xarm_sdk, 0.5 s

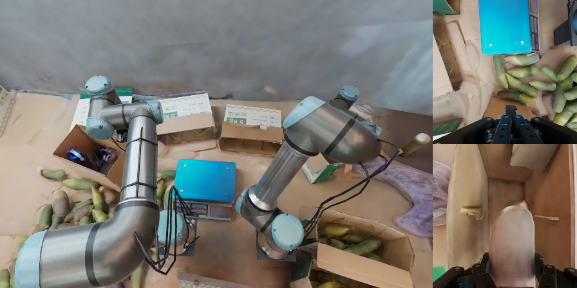R 538 -495 250, 1 0 -100, -35 94 0, 62. L 340 417 452, 0 0 -100, -99 11 0, 1. Camera -160 30 1272, 51 3 -86, 4 -100 -1
right.set_servo_cartesian([538.4, -495.1, 250.3, 179.9, 0.4, -159.5])
right.set_gripper_position(603)
left.set_servo_cartesian([339.6, 416.7, 452.2, 179.8, -0.1, -96.1])
left.set_gripper_position(6)

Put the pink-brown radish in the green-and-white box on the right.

right.set_servo_cartesian([538.4, -495.1, 210.9, 179.9, 0.2, -159.6])
right.set_gripper_position(211)
left.set_servo_cartesian([339.8, 416.7, 452.3, 179.8, -0.1, -96.1])
left.set_gripper_position(2)
